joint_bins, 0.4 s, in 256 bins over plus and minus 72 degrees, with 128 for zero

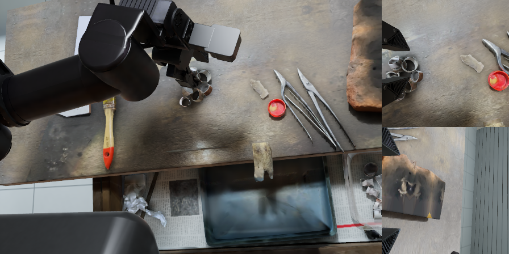R joints 22 -9 -30 -152 8 69 53, 365 -339 145, 76 22 -61, 25 -97 -3, 103. L joints -68 27 -85 -102 -21 60 -84, 440 62 54, 0 0 -100, -97 25 0, 42. Camera 142 -202 869, 20 31 -93, 6 -95 -30

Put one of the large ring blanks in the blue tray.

128 128 128 128 128 128 128 255 130 127 128 131 128 126 131 101
